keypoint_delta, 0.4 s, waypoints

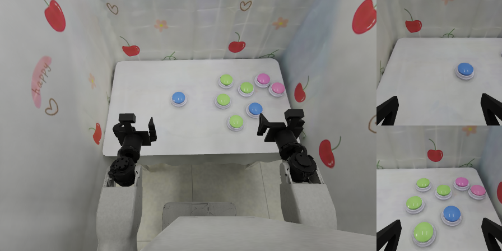R 297 597 291, 0 36 93, 100 1 0, 89. L -185 606 281, 0 39 92, 100 -1 1, 89. Base. Head 0 66. Camera 901, -1 92 40, 100 1 0

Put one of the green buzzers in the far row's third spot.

R500500500 L500501500496499500505498500 B519506501
